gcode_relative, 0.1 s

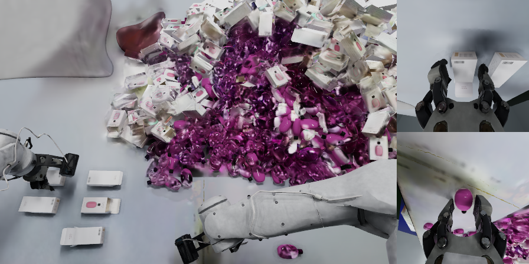R 240 -36 15, 0 0 -100, 89 45 0, 46. L 399 509 24, 0 -1 -100, -100 0 0, 66. Camera 196 16 805, 43 0 -90, 0 -100 0

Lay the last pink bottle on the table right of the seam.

T1 G91 G1 X0.2 Y0.4 Z-0.4 A0.4 B-0.1 C0.2 S30.0
T2 G91 G1 X0.2 Y0.4 Z-0.4 A0.0 B0.0 C0.0 S67.5
